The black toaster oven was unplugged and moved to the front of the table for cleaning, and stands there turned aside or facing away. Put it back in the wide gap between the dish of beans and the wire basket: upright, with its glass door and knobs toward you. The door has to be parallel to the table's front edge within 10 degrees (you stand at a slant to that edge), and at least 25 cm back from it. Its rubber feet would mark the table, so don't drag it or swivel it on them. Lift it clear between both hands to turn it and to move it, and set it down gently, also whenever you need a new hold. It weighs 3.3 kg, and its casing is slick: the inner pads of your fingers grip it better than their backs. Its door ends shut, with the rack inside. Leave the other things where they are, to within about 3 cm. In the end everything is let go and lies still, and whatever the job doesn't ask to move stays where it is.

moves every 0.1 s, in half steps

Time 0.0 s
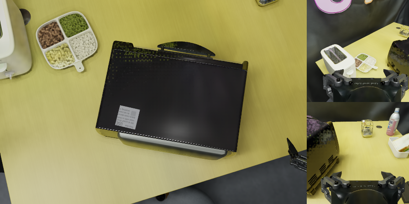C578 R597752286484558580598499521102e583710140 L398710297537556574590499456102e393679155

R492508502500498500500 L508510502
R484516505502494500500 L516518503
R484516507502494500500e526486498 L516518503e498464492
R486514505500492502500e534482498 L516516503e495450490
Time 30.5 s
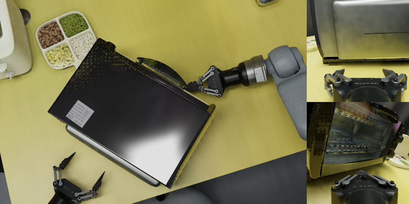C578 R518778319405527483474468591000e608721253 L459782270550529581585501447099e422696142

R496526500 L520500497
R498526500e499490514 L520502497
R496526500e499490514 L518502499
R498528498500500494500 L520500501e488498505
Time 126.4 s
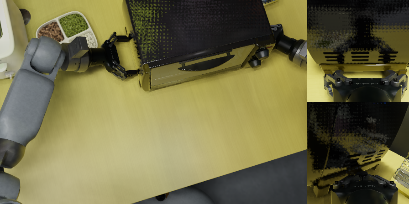C578 R569787375425531558550469581000e604722255 L493788349581554521525500403100e410728247

R519498489498500498500 L478492495498498508500
R527496484 L474490494499498510500
R523496487 L476494495500498508500
R523496487 L478496495500498508500
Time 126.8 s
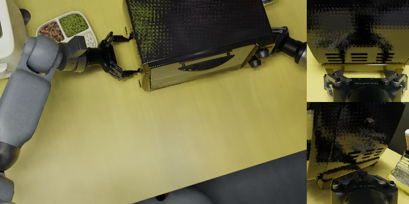C578 R573787373425532558550469581000e606722252 L490785348579558522526501403100e407727246

R523492487 L476498493498496508500
R529490484 L476492493499496510500
R521494487 L480496493498496508500
R519494487 L484494493
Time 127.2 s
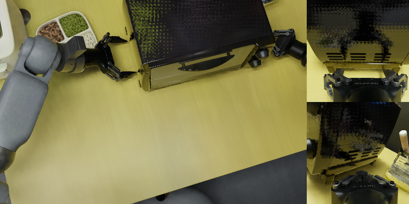C578 R576785370425532558550469581000e609722249 L488784346576561523528501404100e404726244

R521490483 L483496489
R517492489 L484498495
R517494487498502500500 L486498495
R517490483 L483498491
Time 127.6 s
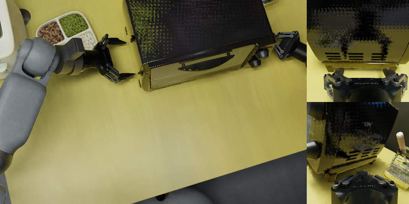C578 R579783368425532558550470581000e611723246 L487782345576561523528501404100e403726242

R525490478496502502500 L481496489
R519492485 L485496491
R517494485496502502500 L485496491
R519492481496502504500e505508478 L485496491
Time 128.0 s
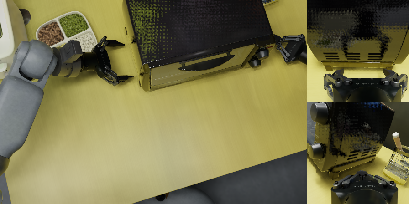C578 R583782364425533558551473581000e614723242 L486781343576561523528501404100e401725240

R523492477496504504500e504510474 L481496491
R523492479494504504500 L483494489
R513494485 L486498493
R515494485496502504514 L488498493
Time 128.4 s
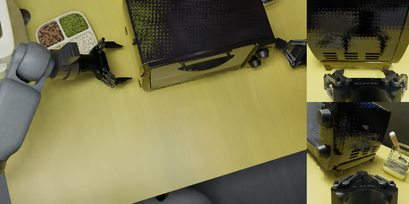C578 R586781361426533558553476581000e615724239 L485780341576561523528501404100e400725239

R517494479494504506509 L485496491
R522496475492504504507 L481494489
R520494475494504504500 L483494489
R513494485 L486498493
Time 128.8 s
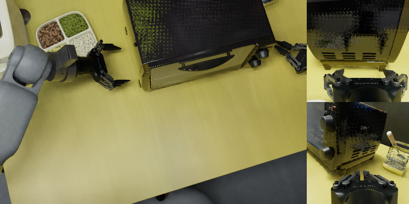C578 R589779356426532559556482581009e617724233 L484778339576561523528501404100e398724236

R513498481494502504534 L488498493
R515494477492504506534 L483498491
R520496473492504504524 L483496489
R516496473492504504507 L483496489
